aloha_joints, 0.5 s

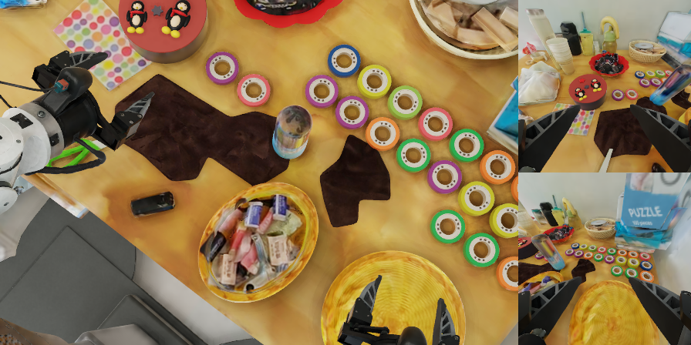R joints -114 -84 125 -134 -10 50 56, 351 -297 169, 78 23 -58, 26 -96 -3, 82. L joints 115 -71 -86 -141 -34 58 24, 372 181 155, 77 -11 -62, -11 -99 4, 82. Camera 238 -145 1252, 13 9 -99, 58 -81 0
[2.002, -1.236, -1.508, -2.452, -0.601, 1.013, 0.427, 1.00, -1.996, -1.462, 2.177, -2.345, -0.169, 0.866, 0.971, 1.00]

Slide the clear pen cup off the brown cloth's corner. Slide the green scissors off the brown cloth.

[1.336, -0.698, -1.062, -2.377, -2.028, 0.775, 1.568, 1.00, -1.996, -1.462, 2.177, -2.345, -0.169, 0.866, 0.971, 1.00]
